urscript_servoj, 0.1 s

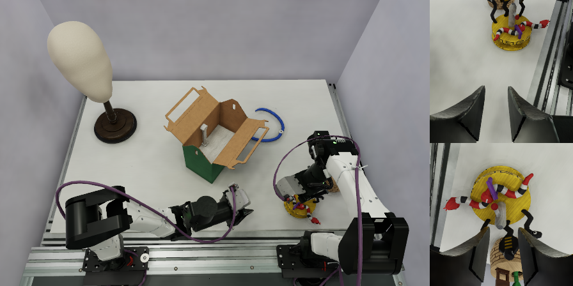R joints -1 72 54 -79 -12 -116, 182 -303 109, -9 21 -97, 91 41 0, 37. L joints -75 94 32 50 -7 -1, 135 -113 108, 37 -90 -21, -93 -38 -1, 30. Camera -154 3 952, 53 -1 -85, -1 -100 1
servoj([-0.0214, 1.2509, 0.9478, -1.3714, -0.2077, -2.0166]) # right
rq_move(157) # right
servoj([-1.3062, 1.6405, 0.5623, 0.8676, -0.1198, -0.0201]) # left
rq_move(176) # left

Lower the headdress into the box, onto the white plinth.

servoj([-0.0221, 1.2432, 0.9400, -1.3723, -0.1924, -2.0301]) # right
rq_move(159) # right
rq_move(175) # left
